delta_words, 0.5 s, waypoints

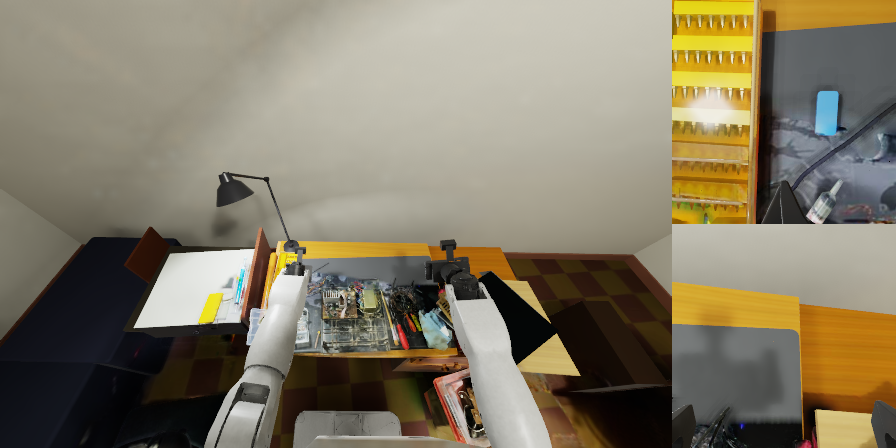R 377 737 429, 13 63 76, 98 -19 -1, 89. L -146 907 473, -6 88 47, 100 7 -1, 0. Base. Camera 966, 0 77 63, 100 0 0

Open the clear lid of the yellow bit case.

R right 0 L left 9 down 32 tipnear 1 B500500500
